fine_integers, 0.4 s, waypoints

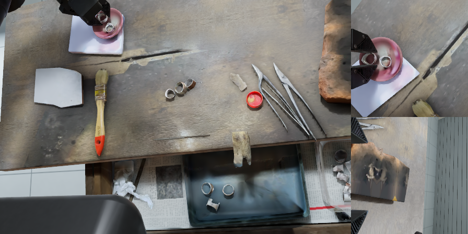R 365 -339 145, 76 22 -61, 25 -97 -3, 103. L 575 280 52, 0 0 -100, -71 70 0, 21. Camera 142 -202 869, 20 31 -93, 6 -95 -30
36489,-33941,14519,-26774,-3256,-13154,10300,57488,27992,5207,12086,-28950,18,2101

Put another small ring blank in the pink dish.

36489,-33941,14519,-26774,-3256,-13154,10300,57488,27992,5207,12046,-28962,25,3601
